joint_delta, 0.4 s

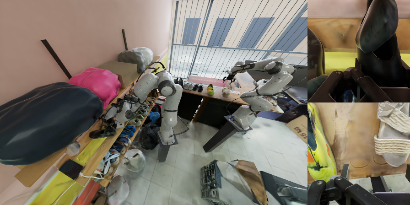R joints -79 18 60 -116 -19 124 -151, 539 -693 216, 0 0 -100, -64 -77 0, 89. L joints 87 -5 -8 -142 -112 164 -56, 97 1036 234, 39 67 -63, 86 -51 -1, 59. Camera -481 698 968, 72 -13 -69, -18 -98 0

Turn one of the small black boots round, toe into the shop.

L499494501494509494485516
